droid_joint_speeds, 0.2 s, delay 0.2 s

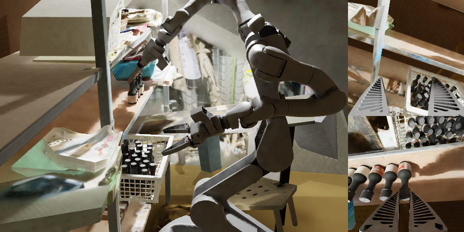R joints 78 -44 -148 -127 -20 2 51, 589 -198 127, 63 -8 -78, 11 99 -1, 26. L joints 142 -17 -10 -167 -17 32 -11, 349 252 2, 92 -2 -39, 11 -94 31, 119. Camera 113 1715 652, 13 -93 -34, -99 -14 0

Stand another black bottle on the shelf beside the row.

[0.00, 0.00, 0.00, -0.01, 0.00, 0.00, 0.00, 0.88, 0.00, 0.00, 0.00, 0.00, 0.00, 0.00, 0.00, 0.01]
